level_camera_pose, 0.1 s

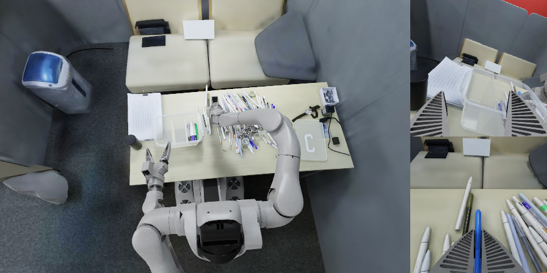R 43 1248 634, -5 81 59, 100 0 9, 11. L -255 1065 307, -8 37 93, 93 -31 21, 119. Camera 1272, -1 95 32, 100 1 0
R511812409495581559600500509011 L436766327492537593593469521119

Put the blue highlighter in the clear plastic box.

R511808409495581559600500509006
